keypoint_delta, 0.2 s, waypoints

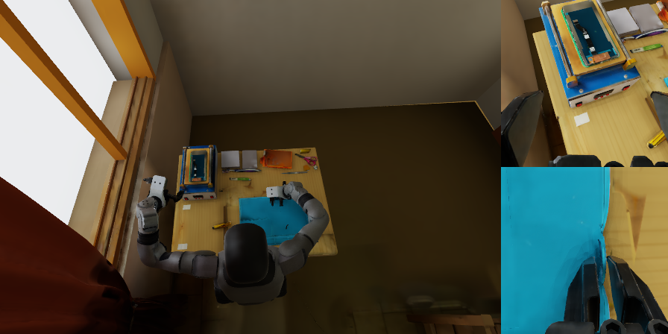R 121 1146 485, -37 92 16, -6 -19 98, 9. L -302 919 421, 26 63 73, 95 -4 -30, 81. Camera 1169, 0 87 49, 100 0 0

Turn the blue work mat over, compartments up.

R500500500499498510500502492 L500500500496500501504500499
